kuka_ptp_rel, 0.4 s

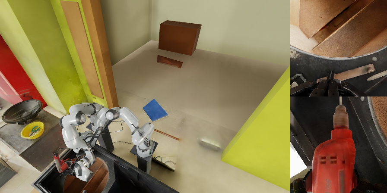R joints 19 49 19 -102 -65 81 -82, 505 -249 147, 7 -95 -30, 47 30 -83, 78. L joints -100 60 40 -99 -54 141 -82, 308 -242 19, 7 -2 -100, 76 -64 6, 1. Camera 617 687 1507, -66 -36 -66, -48 88 0

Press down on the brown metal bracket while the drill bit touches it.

R: PTP_REL {A1 0.95, A2 -0.17, A3 -1.01, A4 0.16, A5 0.68, A6 0.50, A7 0.08}
R: GRIP(37.4)
L: PTP_REL {A1 -0.01, A2 0.03, A3 -0.01, A4 -0.01, A5 -0.05, A6 0.03, A7 0.03}
L: GRIP(0.0)
